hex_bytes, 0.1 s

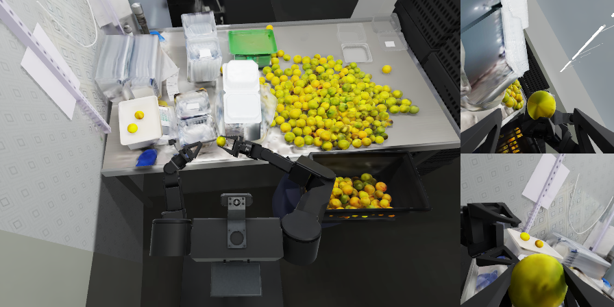R -32 995 580, -95 -25 17, 28 -48 83, 43. L -132 1007 570, 75 -25 61, 4 -90 -43, 71. Camera 1403, 1 89 46, 100 -1 0

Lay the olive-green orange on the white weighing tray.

7ED7F88257F38017F89D276F7E484B76C8117B1484
